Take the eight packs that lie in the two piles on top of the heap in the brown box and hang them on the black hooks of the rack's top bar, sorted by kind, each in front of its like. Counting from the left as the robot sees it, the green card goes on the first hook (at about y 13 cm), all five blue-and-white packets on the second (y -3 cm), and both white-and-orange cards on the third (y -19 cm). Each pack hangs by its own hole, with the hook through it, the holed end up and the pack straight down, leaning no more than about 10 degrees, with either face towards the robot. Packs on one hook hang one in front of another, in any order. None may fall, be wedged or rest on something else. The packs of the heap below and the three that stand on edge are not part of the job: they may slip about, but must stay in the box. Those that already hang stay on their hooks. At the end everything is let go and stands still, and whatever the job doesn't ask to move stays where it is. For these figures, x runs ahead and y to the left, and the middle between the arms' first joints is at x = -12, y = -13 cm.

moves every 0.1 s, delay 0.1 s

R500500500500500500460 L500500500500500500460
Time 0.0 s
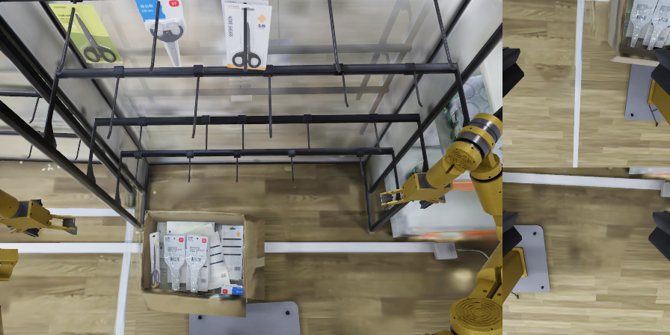C570 R605796333499600500600501503087e650744308 L370797318502600497600498504086e333751292

R502498502501501500460 L502499501501500499460
R502498502501501500464 L502498501501500499460
R502499502500501500483 L500499501500500500479
R502499502
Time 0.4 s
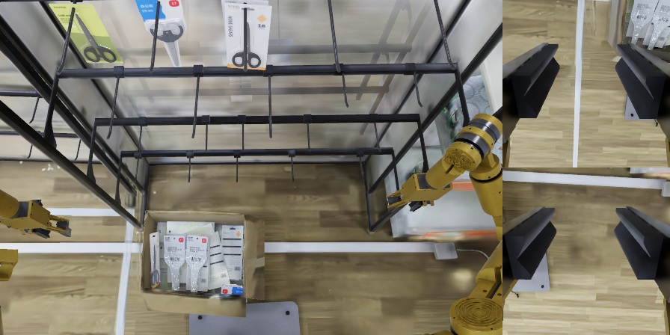C570 R605796332499600499600501504044e650744308 L370797318502600497600498504039e333751292

R501499502
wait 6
R496503498499500501500e499502499
R482510494497500505500e497509497
R462517488494501511500e494517494
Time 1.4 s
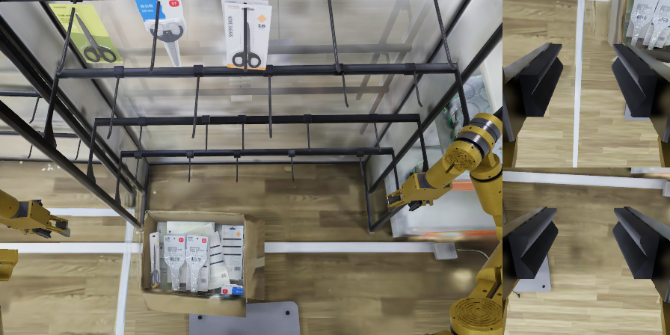C570 R603798332496600499600504503044e649747307 L370797318502600497600498504039e333751292

R444525479490503516500e491526489
R430527471487506521500e489534484
R420525464483509524500e488540477
R413520461479513527500e487542471
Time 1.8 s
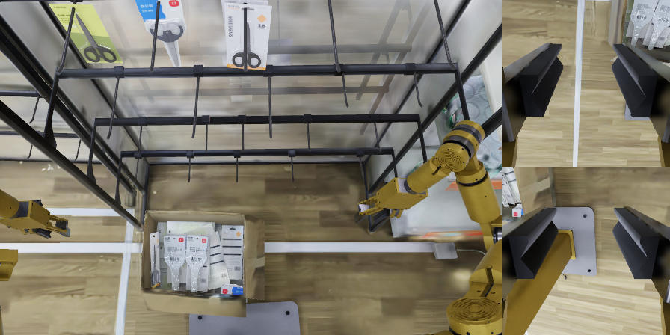C570 R574807323465593484594533491044e645758300 L370797318502600497600498504039e333751292

R411511462475517528500e487544463
R416503467472522528500e487544456
R424497479470526527500e488542449
R438496492468529524500e488537444
